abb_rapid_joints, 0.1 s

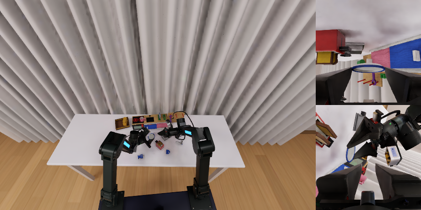R joints 5 117 64 -8 -65 16, 384 -46 149, 11 93 -36, -23 37 90, 23. L joints -19 121 46 42 31 20, 406 23 79, 51 -71 -48, 82 58 0, 57. Camera -112 -5 1016, 68 -4 -73, -6 -100 0
T_ROB_R: MoveAbsJ [5.3,117.1,64.0,-8.1,-64.9,15.6], vmax, fine, tool0;
T_ROB_R: g_MoveTo 23.1;
T_ROB_L: MoveAbsJ [-18.9,121.3,45.6,42.1,30.9,20.2], vmax, fine, tool0;
T_ROB_L: g_MoveTo 57.0;

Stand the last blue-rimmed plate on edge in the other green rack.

T_ROB_R: MoveAbsJ [5.3,117.1,64.0,-7.9,-63.9,16.0], vmax, fine, tool0;
T_ROB_L: MoveAbsJ [-17.7,120.8,44.0,47.7,37.5,21.8], vmax, fine, tool0;
T_ROB_L: g_MoveTo 44.3;
